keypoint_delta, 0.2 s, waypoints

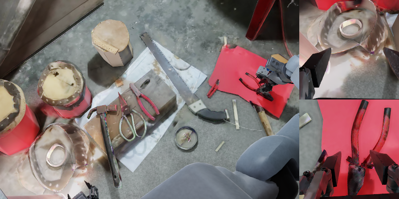R 501 1393 543, -20 97 11, 46 0 89, 44. L -271 1255 80, -51 60 61, 77 0 64, 74. Camera 1452, 0 95 33, 100 0 0

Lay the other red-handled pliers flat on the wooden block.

R496518503509500508499501488 L500500500504500503497500497
